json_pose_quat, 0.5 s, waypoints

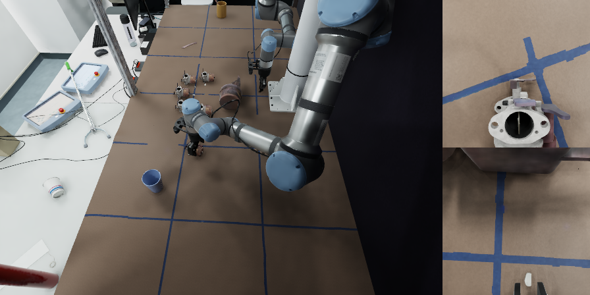R 171 -41 31, 0 0 -100, 4 -100 0, 21. L 522 439 37, -1 0 -100, -36 -93 0, 88. Camera 364 1093 1017, 3 -56 -83, -100 -4 -1
{"right": {"position": [0.171, -0.041, 0.031], "rotation": [0.000, 1.000, 0.021, 0.001], "gripper": 0.021}, "left": {"position": [0.522, 0.439, 0.037], "rotation": [0.000, 0.983, -0.184, -0.003], "gripper": 0.088}}

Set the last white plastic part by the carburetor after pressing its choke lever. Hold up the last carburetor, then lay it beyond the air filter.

{"right": {"position": [0.171, -0.041, 0.012], "rotation": [0.000, 1.000, 0.022, 0.001]}, "left": {"position": [0.522, 0.438, 0.019], "rotation": [0.001, 0.983, -0.184, -0.001], "gripper": 0.089}}
